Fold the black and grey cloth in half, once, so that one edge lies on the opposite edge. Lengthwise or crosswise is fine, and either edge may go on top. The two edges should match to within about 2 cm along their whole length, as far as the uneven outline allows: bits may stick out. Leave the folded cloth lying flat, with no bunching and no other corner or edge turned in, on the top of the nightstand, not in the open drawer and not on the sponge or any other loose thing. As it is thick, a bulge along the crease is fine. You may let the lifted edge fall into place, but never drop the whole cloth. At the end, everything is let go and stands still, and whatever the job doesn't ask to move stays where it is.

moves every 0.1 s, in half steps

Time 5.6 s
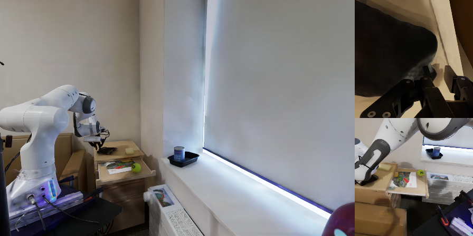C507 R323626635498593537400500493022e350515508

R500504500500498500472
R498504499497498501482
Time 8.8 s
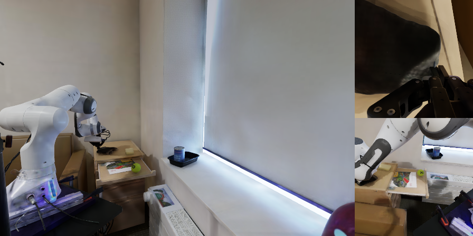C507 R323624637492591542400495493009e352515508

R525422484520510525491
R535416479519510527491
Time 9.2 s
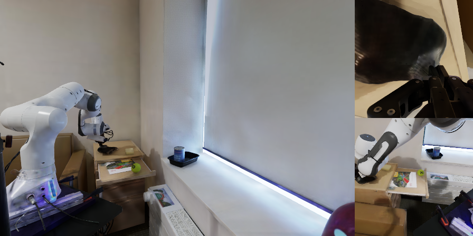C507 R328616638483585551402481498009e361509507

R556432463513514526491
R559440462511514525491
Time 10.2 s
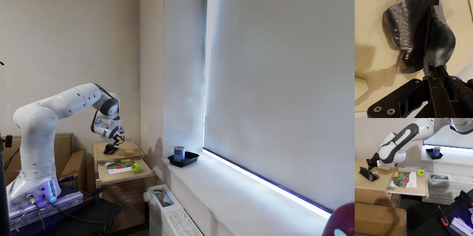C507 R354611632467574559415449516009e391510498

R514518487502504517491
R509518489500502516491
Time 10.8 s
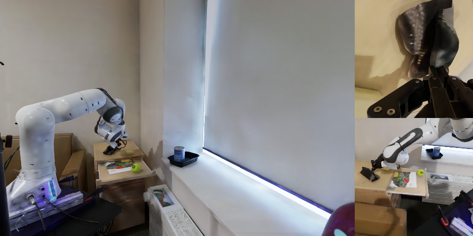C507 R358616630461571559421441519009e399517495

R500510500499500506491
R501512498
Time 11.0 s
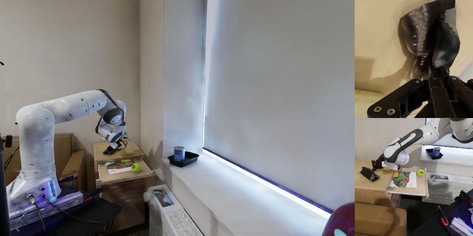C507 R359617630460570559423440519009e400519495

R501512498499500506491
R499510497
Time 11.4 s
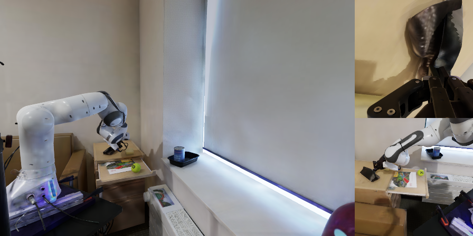C507 R360619630459570558424438521009e401522494

R491496499
R488494500
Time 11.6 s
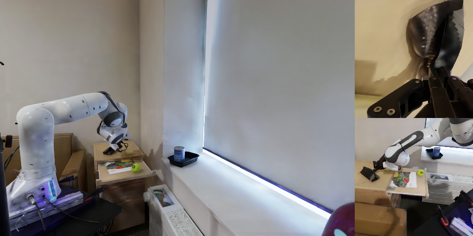C507 R360619630458570559425438521009e401522494

R489494499
R489494499
R490496497
R490496497
R490496497
R490496497
R490496497
R490496497
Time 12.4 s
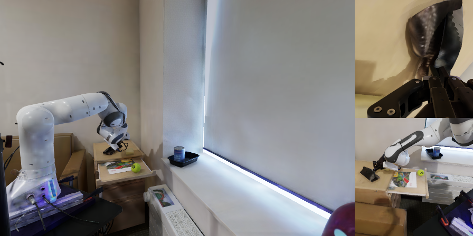C507 R360619630458569559425437520009e401522494

R492496498
R493498496
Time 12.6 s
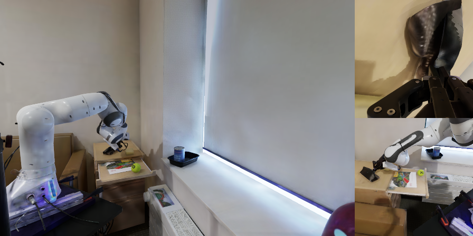C507 R360619630458569559425437520009e401522495

R495498497
R498498496
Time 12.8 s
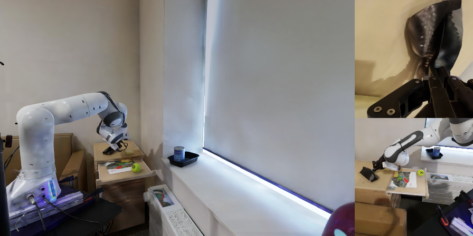C507 R359619630458569559424437520009e401522495

R498498496
R498498496
R498498496
R498498496
R500498496
R500498496
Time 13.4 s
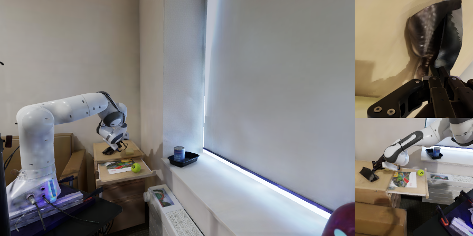C507 R359619630458569558424437519009e401522495

R502498497
R502498497
R502498497
R502498497498500499521
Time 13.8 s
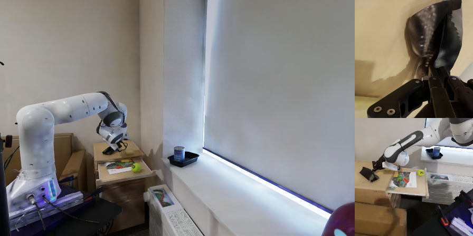C507 R359619630458569558424437519009e401522495

R502498497498500499521
R502498497498500499521
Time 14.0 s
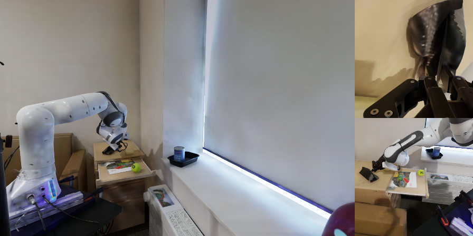C507 R359619630458569558424437519023e401522495

R502498497498500499511
R502498497
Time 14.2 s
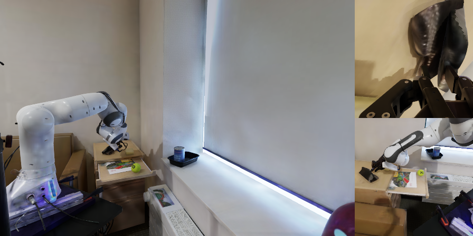C507 R359619630458569558424437519030e401522495

R502498497
R502500497
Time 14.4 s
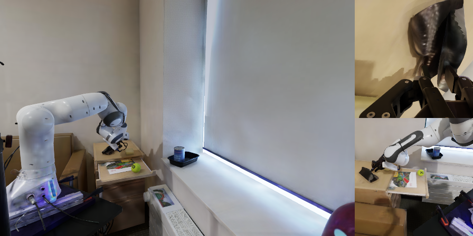C507 R359619630458569558424438519030e401522495

R502500497
R502500497
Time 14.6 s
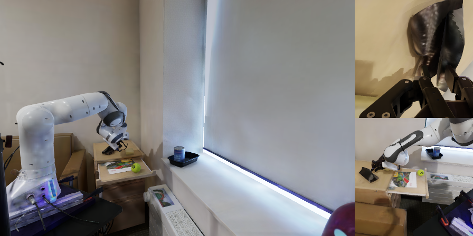C507 R359618630458569558424438519030e401522495

R502502497
R502502497
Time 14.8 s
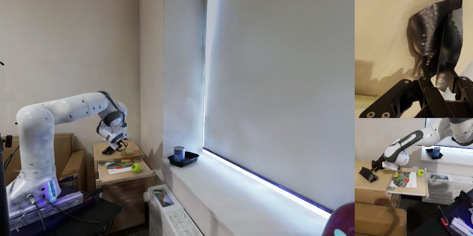C507 R359618630458569558424438519030e401522495

R502502497
R509472492497496494507
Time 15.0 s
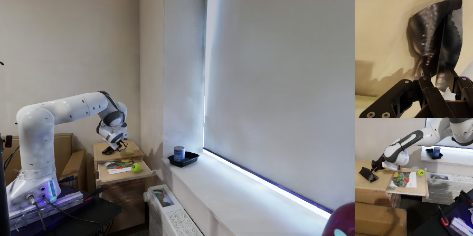C507 R359618630458570558424438519031e401521495

R518442489493492489507
R520414481489488482512
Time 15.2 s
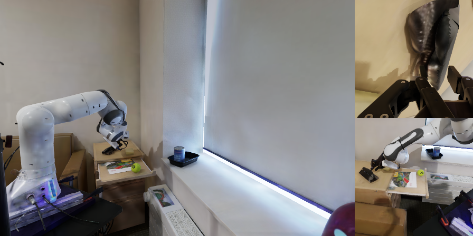C507 R359615630458571556422440518038e400518494

R520398472486486480507
R517394459484484479511
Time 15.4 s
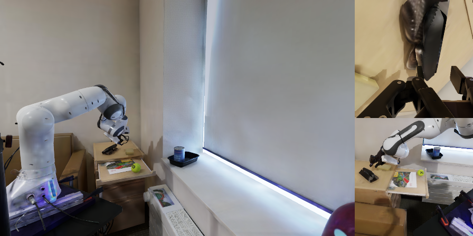C507 R360607630459574553419444516045e400511493

R513398450484484479505
R507404444486486480500
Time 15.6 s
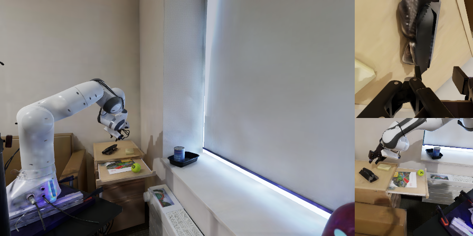C507 R361599627461578548415449514050e399502491

R502408441486486480500
R497438452490490485500
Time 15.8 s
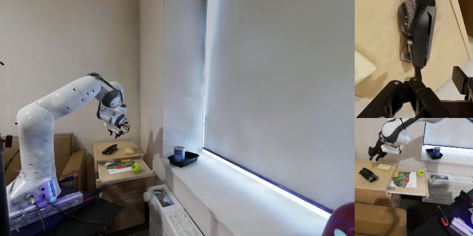C507 R361592624463582544412454512049e397495489

R497464466493494492500
R499488478
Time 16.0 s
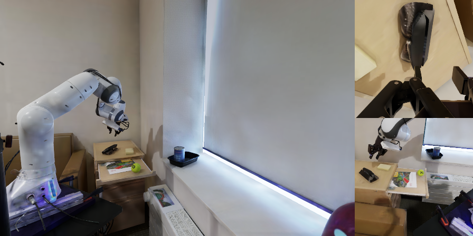C507 R361588622465584542411457512049e396491487

R500502488
R501506494
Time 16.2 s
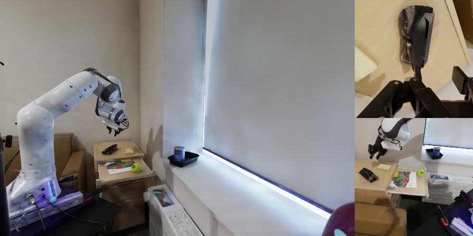C507 R361589621465584542410457512049e396490487

R501504498
hold
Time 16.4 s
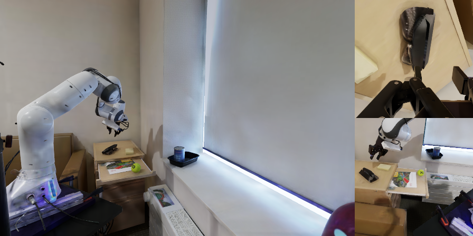C507 R361589620465584541410457512049e396490487

hold
hold
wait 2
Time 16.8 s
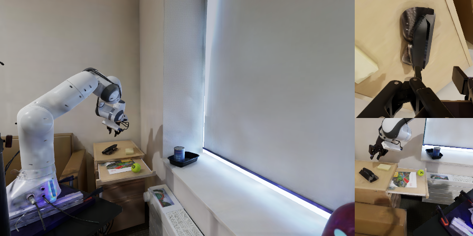C507 R361589620465584541410457512049e396490487

R498500503
R498500503
R495500504
R495500504
R495500504
R495500504
R495500504
R495500504
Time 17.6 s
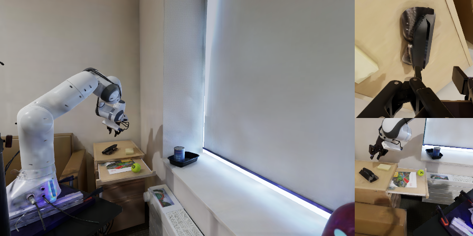C507 R361589620465584541411457512049e396490487

R498500503
hold
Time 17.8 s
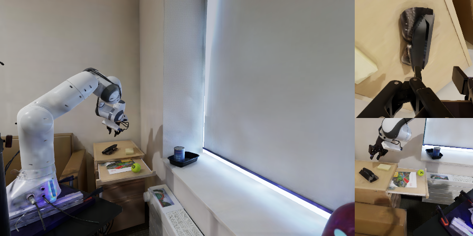C507 R361589620465584541411457512049e396490487

R501498503
R502498504
R500498504
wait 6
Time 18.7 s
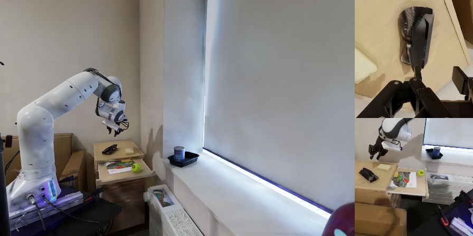C507 R361589620465584542411456512049e396490487

hold
hold
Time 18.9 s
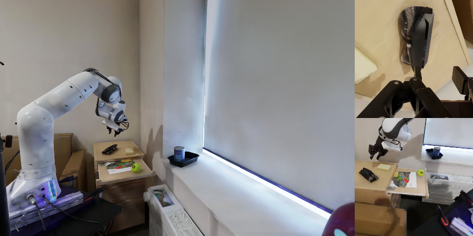C507 R361589620464584542411456512049e396490487

hold
hold
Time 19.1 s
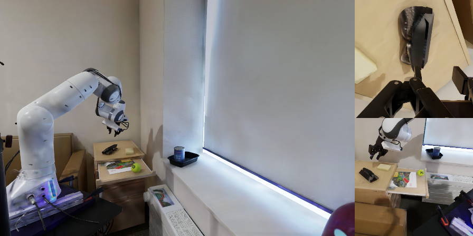C507 R361589621464584542411456512049e396490487

hold
hold
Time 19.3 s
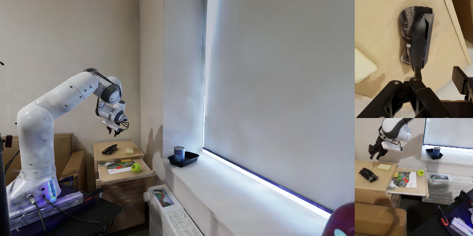C507 R361589621464584542411456512049e396490487

done
